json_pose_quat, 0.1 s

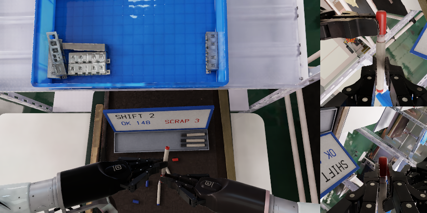R 382 32 308, 16 90 -41, -43 44 79, 10. L 422 42 331, 24 -88 -40, 50 47 -73, 9. Camera 452 25 871, 22 6 -97, 5 -100 -5
{"right": {"position": [0.382, 0.032, 0.308], "rotation": [0.186, -0.143, 0.828, 0.510], "gripper": 0.010}, "left": {"position": [0.422, 0.042, 0.331], "rotation": [0.240, 0.162, 0.822, -0.491], "gripper": 0.009}}

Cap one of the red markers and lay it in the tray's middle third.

{"right": {"position": [0.391, 0.030, 0.312], "rotation": [0.189, -0.140, 0.828, 0.509], "gripper": 0.000}, "left": {"position": [0.420, 0.043, 0.329], "rotation": [0.238, 0.162, 0.822, -0.491], "gripper": 0.000}}
